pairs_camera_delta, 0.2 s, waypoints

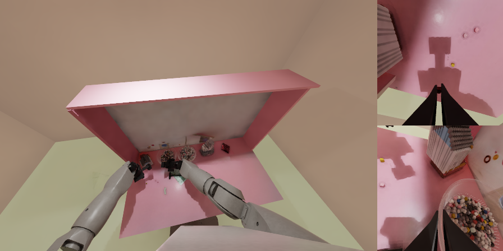R -213 352 939, -79 21 57, 2 -93 37, 7. L -380 415 849, 1 66 75, 56 62 -55, 7. Base. Camera 1003, 0 -66 -75

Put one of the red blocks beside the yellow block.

R: position x=+2 y=+1 z=+2 rotation rx=-0.2 ry=+0.7 rz=-0.6 grip=-5 | L: position x=-15 y=+27 z=+4 rotation rx=+0.2 ry=-0.4 rz=+0.2 grip=-5
